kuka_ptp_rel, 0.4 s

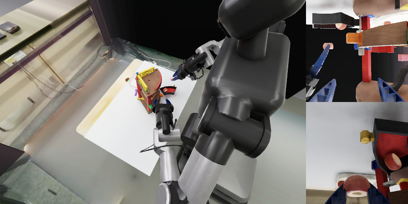R joints 3 -65 37 -135 -9 55 141, 299 -230 115, 52 13 -85, -26 97 -1, 24. L joints -5 56 -52 -123 31 7 -86, 275 9 171, 46 -80 -39, 87 50 1, 54. Camera 104 436 910, 24 -45 -86, -88 -47 0

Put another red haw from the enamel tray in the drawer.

R: PTP_REL {A1 8.53, A2 10.37, A3 0.69, A4 -1.92, A5 9.89, A6 3.28, A7 -5.51}
R: GRIP(16.7)
L: GRIP(54.8)
